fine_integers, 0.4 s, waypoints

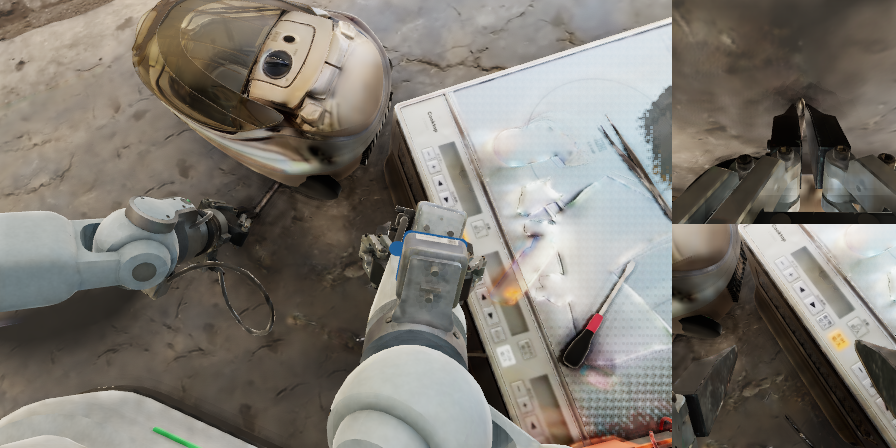R 357 -142 294, 59 9 -80, 15 -99 0, 77. L 359 135 12, 45 -12 -89, 24 97 -1, 6. Camera 217 -133 864, 20 15 -97, 36 -93 -7
35707,-14179,29384,-29315,-2229,-9703,7675,35913,13524,1214,3249,26410,-909,597

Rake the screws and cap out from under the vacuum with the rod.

35537,-19910,32524,-28955,-1848,-10718,8497,38073,12181,1144,1691,26685,-487,0
